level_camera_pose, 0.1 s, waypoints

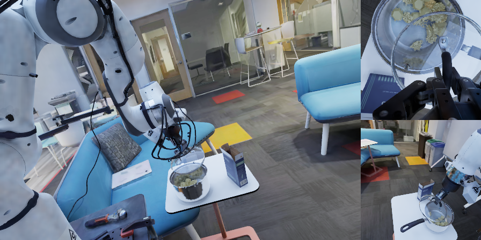R -114 429 821, 12 98 17, -52 -9 85, 13. Camera 624, -9 32 94, 96 28 0
R472607455512598517448491585013

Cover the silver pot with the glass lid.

R472604451515597517449493585000
